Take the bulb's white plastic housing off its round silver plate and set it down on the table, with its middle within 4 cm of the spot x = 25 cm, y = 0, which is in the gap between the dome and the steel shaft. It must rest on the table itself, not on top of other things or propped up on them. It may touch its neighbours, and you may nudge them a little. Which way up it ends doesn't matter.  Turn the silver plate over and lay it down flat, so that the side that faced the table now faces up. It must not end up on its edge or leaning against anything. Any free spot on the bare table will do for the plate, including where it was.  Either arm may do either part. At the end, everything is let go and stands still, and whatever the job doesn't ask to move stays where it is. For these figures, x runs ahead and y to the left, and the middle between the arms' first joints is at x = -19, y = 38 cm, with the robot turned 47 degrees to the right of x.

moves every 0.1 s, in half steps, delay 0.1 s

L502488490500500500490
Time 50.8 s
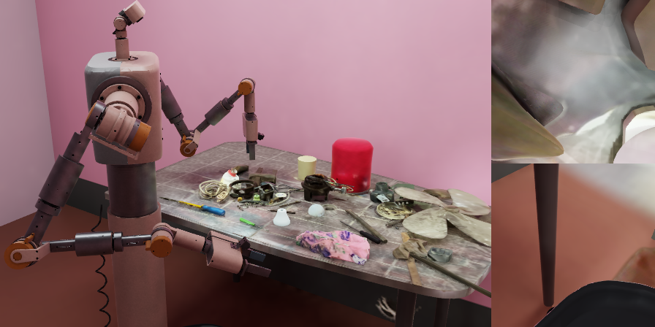C520 R513694592592539510512497401078e365666564 L506689800502600499512499401078e445670800

L508474479499502498490
L519458449499514493500
L526446421498524489500
L536450389497532487500
L542460370495538486500
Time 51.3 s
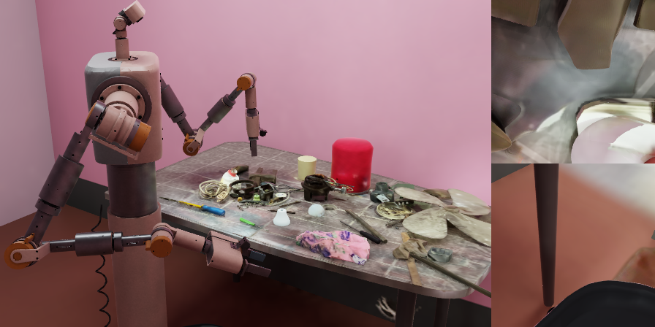C520 R513694592592539510512497401078e365666564 L510681789506600497501497400070e450667795

L544474363495540486500e529482466
L543484361497538484500e526482478
L540492361497538484500
L540494361495538486500
L542496360495538486500
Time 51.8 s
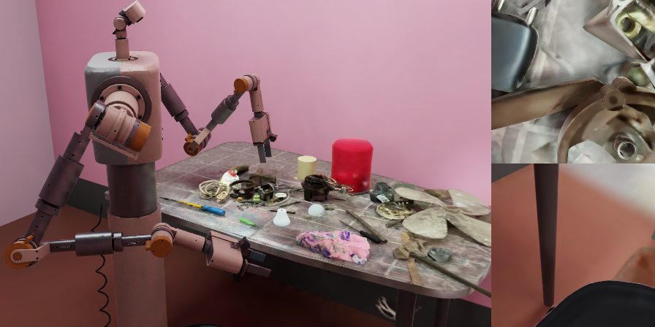C520 R513694592592539510512497401078e365666564 L521677753517598490466496406070e457663786

L543498361495538486500e535468491
L540502361497538484500e538460501
L538506365497538484500
L535508379498526489500
L531508390498514494500e537456470
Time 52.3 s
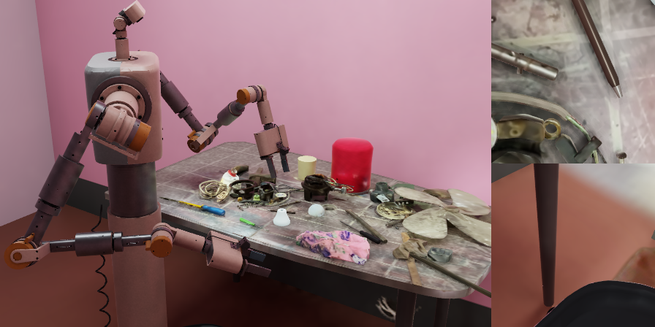C520 R513694592592539510512497401078e365666564 L532679718524595479437499423070e465656780

L521506423500508497500e536454492
L514502456
L507498481
L501496492e507490502
L499494496
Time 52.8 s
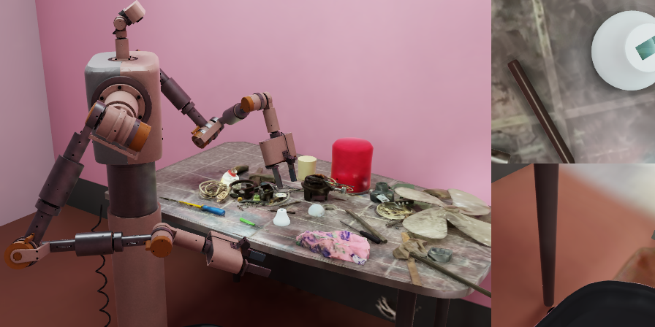C520 R513694592592539510512497401078e365666564 L536680704525594477433500426070e470649775

L502496499
L500496497
L500494497
L499496498
hold
hold
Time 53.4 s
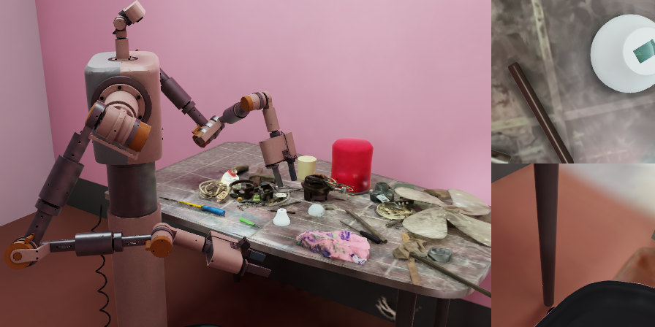C520 R513694592592539510512497401078e365666564 L536680704525594477433500426070e470649776

hold
hold
L495514486500500500483
L491528471500500500483
L482558452500500500494
L476582439e483520478
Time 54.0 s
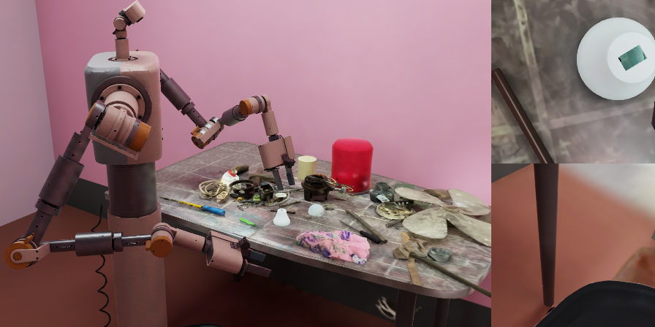C520 R513694592592539510512497401078e365666564 L535684700526594477433500426054e469650774

L480584456e484520488
L490576480
L496548493
L496524498
L500508500
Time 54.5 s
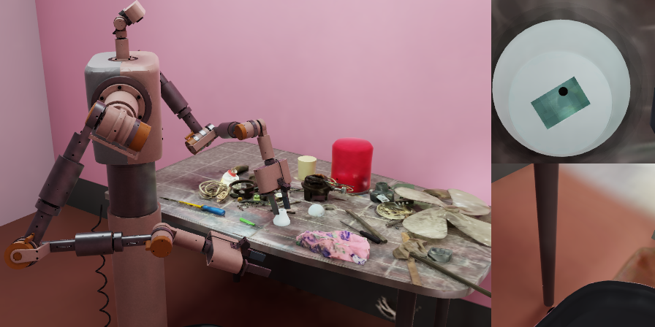C520 R513694592592539510512497401078e365666564 L531701691525594477433500426053e465655771

hold
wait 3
L500500500500500500495
L500500500500500500495
L500500500500500500492
L500500500500500500492
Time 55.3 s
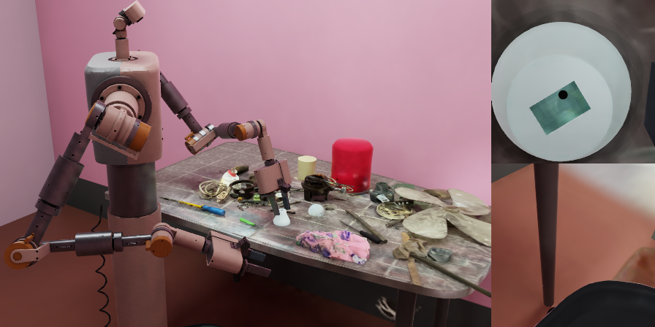C520 R513694592592539510512497401078e365666564 L531701691525594477433500426048e465655771

L500500500500500500492
L500500500500500500492
L500500500500500500492
L500500500500500500492
L500500500500500500492
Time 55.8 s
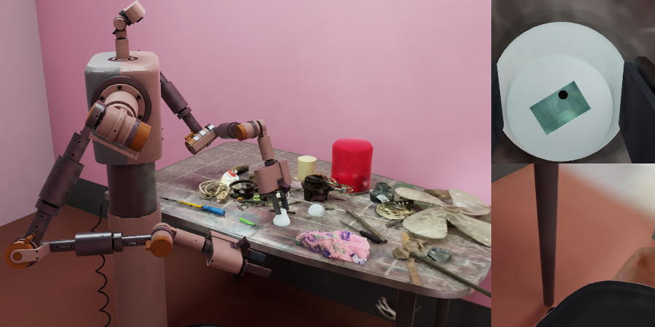C520 R513694592592539510512497401078e365666564 L531701691525594477433500426034e465655771

L500500500500500500492
L500500500500500500495
L500500500500500500495
L500490500500500500506
L500480500
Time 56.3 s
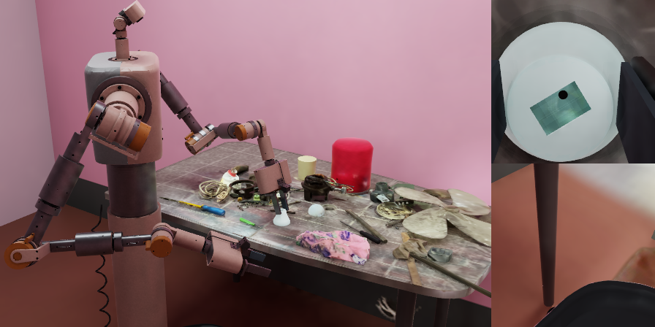C520 R513694592592539510512497401078e365666564 L531701691525594477433500426033e465655772

L512452519
L526428539
L548450570
L563484596
L567512604
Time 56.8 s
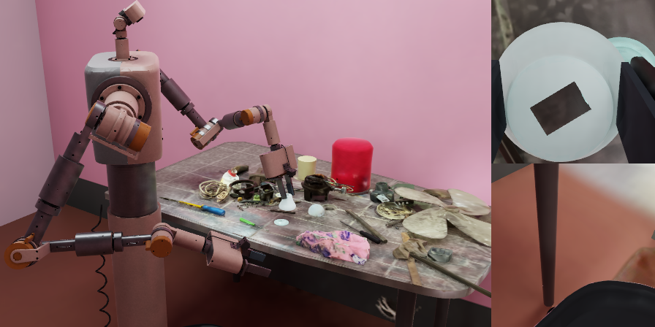C520 R513694592592539510512497401078e365666564 L538690701525594476432500427033e469651776

L564524601
L539544562
L517558528e494506521
L502544506e496504511
L500524503
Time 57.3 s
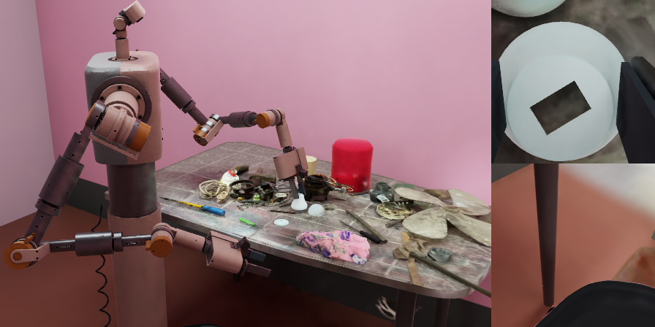C520 R513694592592539510512497401078e365666564 L549699718525594477433500426033e470650787

L498510501
hold
hold
hold
L500502500500500500535
L500502500500500500535
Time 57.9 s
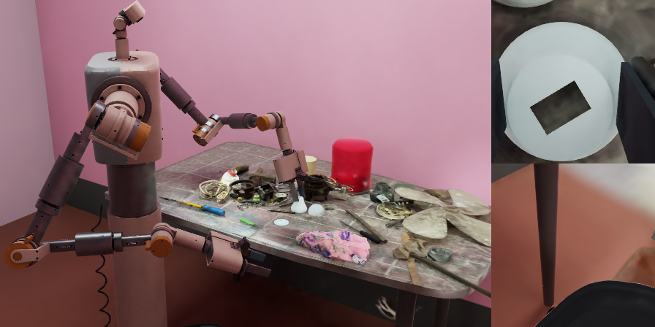C520 R513694592592539510512497401078e365666564 L549701718525594477433500426042e469650787

L500500500500500500516
hold
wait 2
L500490500
L500478500
L486450475504510505500
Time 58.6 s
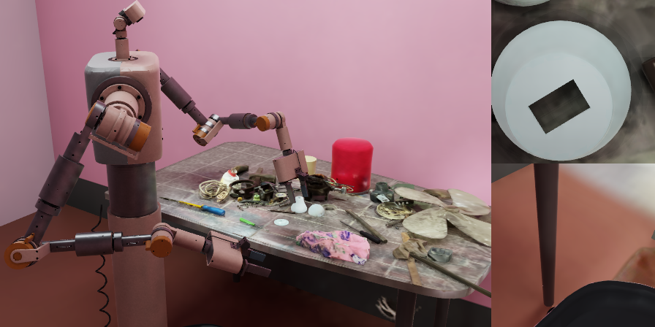C520 R513694592592539510512497401078e365666564 L549701718525594477432500426067e470649786

L472426450508520506500
L456448416511532506500
L439484394514538509500
L438516393516538512500
L441532400516540512500
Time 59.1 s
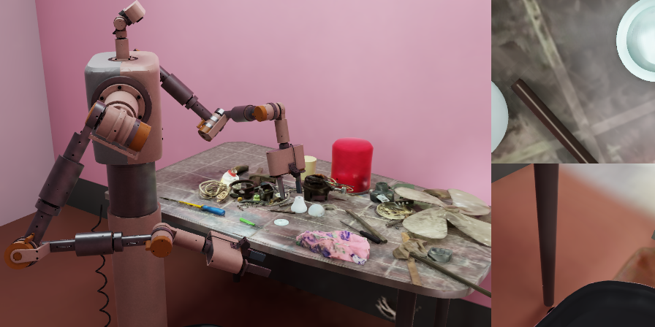C520 R513694592592539510512497401078e365666564 L538692700513597481416501445067e475641775

L466544440508524506500
L491550481504508502500
L498532501
L498508501
hold
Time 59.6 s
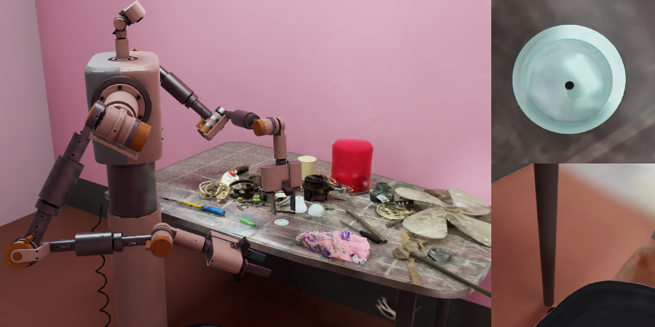C520 R513694592592539510512497401078e365666564 L532701690506599486409500458067e476637764

hold
L497528500
L493554501
L493550501
L497534503e486522496
L498520501e489516496
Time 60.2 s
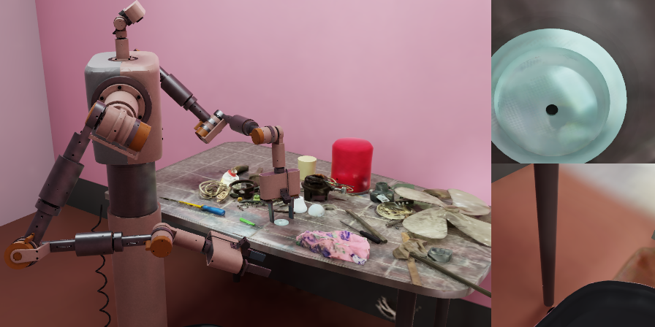C520 R513694592592539510512497401078e365666564 L531709690506599486409500458067e475640764

L498514501
L500508500
L500506500
hold
hold
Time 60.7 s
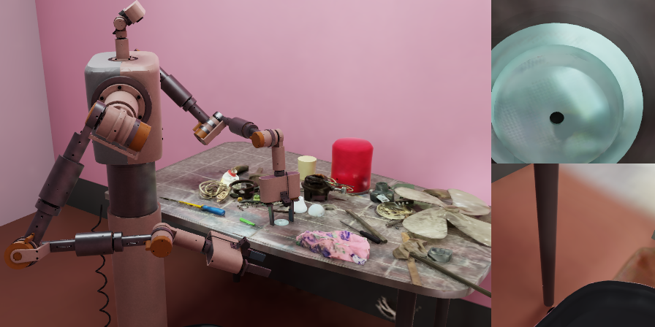C520 R513694592592539510512497401078e365666564 L531711691506599486409500458067e474642764

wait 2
L502502499499500498495
L502502499499500498495
L499502498499500498495
L499502498500500500495
L500502500500500500495
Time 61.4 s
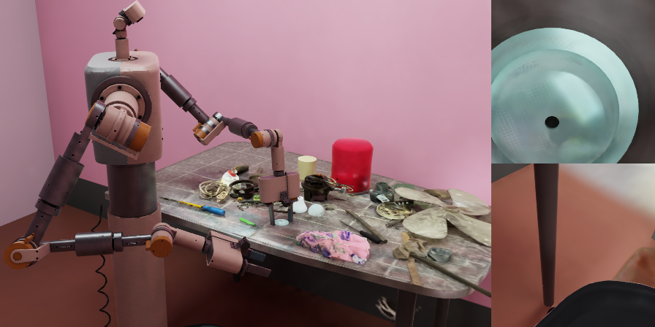C520 R513694592592539510512497401078e365666564 L531711690507599486409500459061e474642764

L502502499500498500495
L500502500500500500495
L500502500500500500495
L501502502500500500495
L501502502500500500495
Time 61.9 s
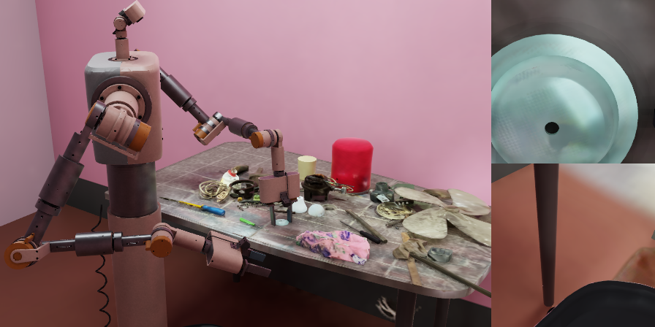C520 R513694592592539510512497401078e365666564 L531711690507599485409500458055e474642764

L498502501500500500495
L498500501500500500495
L500502500500500500495
L501502502500500500495
L500502503500500500495
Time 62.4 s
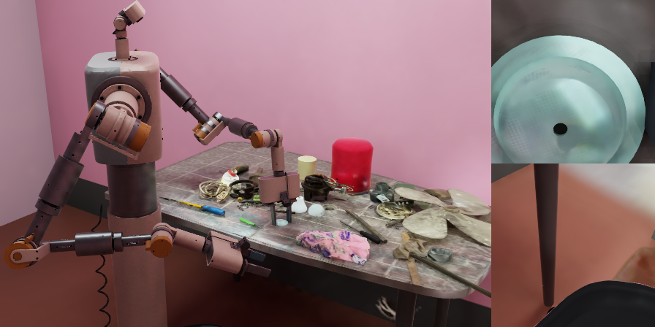C520 R513694592592539510512497401078e365666564 L531711690507599485409500458049e474642764

L500502500500500500508
L500502500
hold
R502496511510498505492
R503492524518496508492 L501504502498500504500
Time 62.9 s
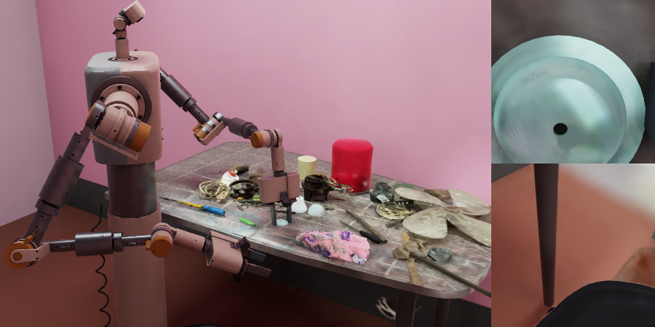C520 R513695592591540510512498401076e366666563 L531711690507599485409500459049e474642764

R507482550536490516500 L501504502
R510476571552486526500
R513468582558484529500 L498492501
R513468584560484529500e581528468 L498482501
R513468584560484529500 L500460500496494495500
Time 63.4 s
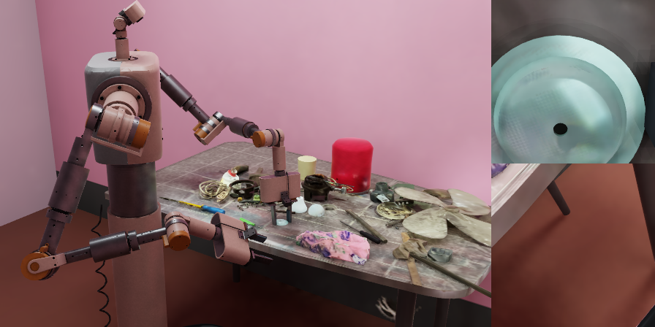C520 R515689609579548538517543411072e379670553 L531711690505599485409498459049e474642765

R513468584562484531500 L502440499491490492500
R513466584563484530500 L500428500486492491500e488524526
R513466584563484530500 L498426501486490491500e486526523
R511468586563484532500 L497426500484488490500
R511466586565486531500 L496424498485490489500
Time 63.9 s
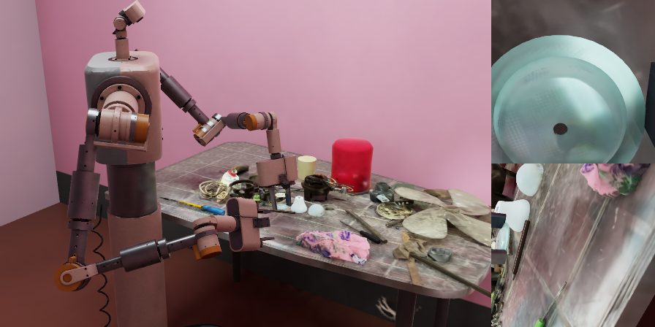C520 R517681631559535573508587452072e397677554 L531694690514596476413500450049e473645770

R513466584565486531500 L496426501486490491500
R511468586563484532500 L496426501485490489500
R511468586565484531500 L496426501485490489500
R511468586565484531500 L494426500486490491500
R513468584564486534500 L494424500486490491500
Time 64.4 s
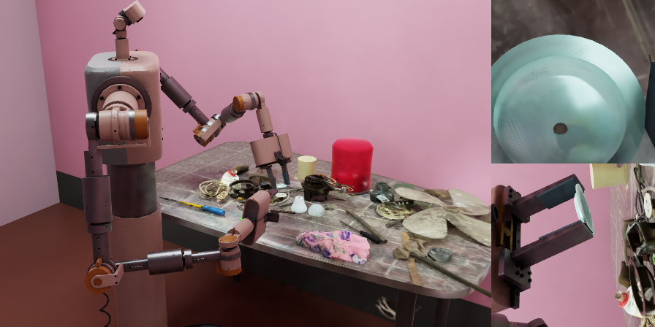C520 R520673653541499591483598508072e409685573 L529675690525591466419500442049e472647776

R513466584563486532500 L496424501485490489500
R511466586565484531500 L496428501485490489500
R511466586565484531500 L496430501486492491500e512484519
R512468583562484531500 L497450500492494494500e514478522
R512468580560486529500 L498466501495496494500
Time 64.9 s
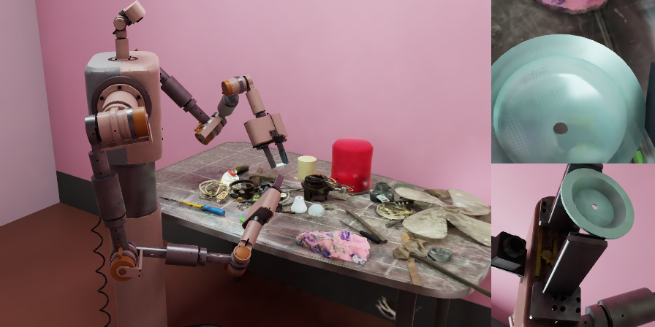C520 R523664674535458584453569555072e416687599 L528657690536584458425499434049e473646779

R509476559544490523500 L498484501
R506484537527494513500e515496524
R503494516512498505500e512502495
R500500506 Le505490506
Le507490508
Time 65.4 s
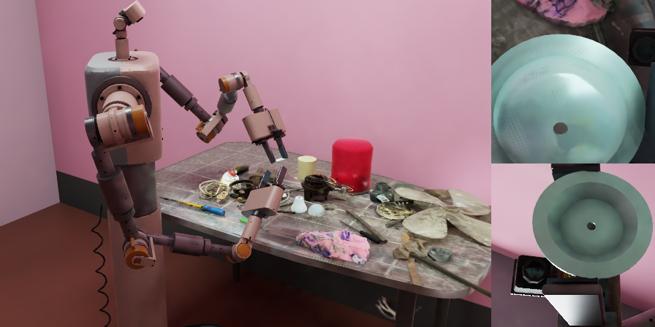C520 R525659685537440571441543568072e420685612 L528654690538582457426499433049e474644780

hold
hold
hold
R505492514
R512484529
R515480538
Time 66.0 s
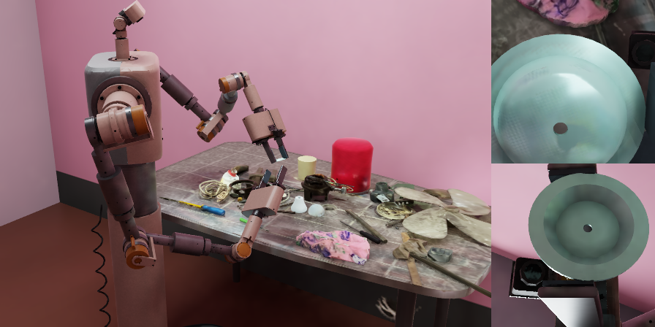C520 R525659686537440571441543568072e421685613 L528654691538582457426500433049e474644781

R516478542e524500500
R511482530e521504487
R502490517
R500496506
hold
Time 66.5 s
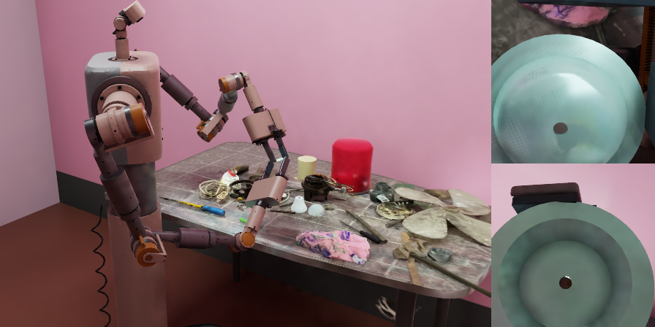C520 R528655694536440571440544567072e425685614 L528654691538582457426500433049e474644782

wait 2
R500500500500500500495
R500500500500500500495
R500500500500500500494
R500500500500500500494
R500500500500500500494
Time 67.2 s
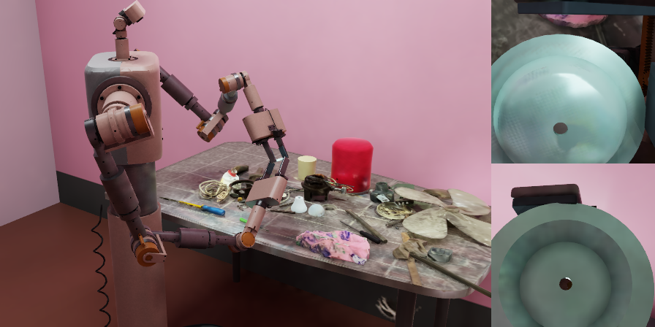C520 R528655694536440571440544567065e425685614 L528654691538582457426500433049e474644782

R500500500500500500494
R500500500500500500494
R500500500500500500494
R500500500500500500494
R500500500500500500494
